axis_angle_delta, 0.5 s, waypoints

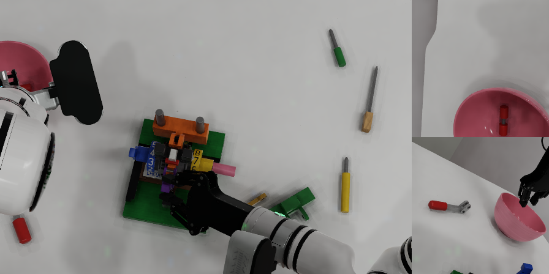R 324 39 104, 52 75 -41, 78 -23 58, 22. L 468 248 116, 41 20 -89, -88 -15 -44, 25. Camera 102 9 1035, 30 -3 -95, -9 -100 0

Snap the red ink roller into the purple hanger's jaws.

right position: 0.0 0.0 0.0; rotation: -0.25 -0.95 0.16 0.1; gripper: 2.3
left position: 1.6 0.9 -0.6; rotation: 0.87 0.25 -0.43 3.7; gripper: 2.4
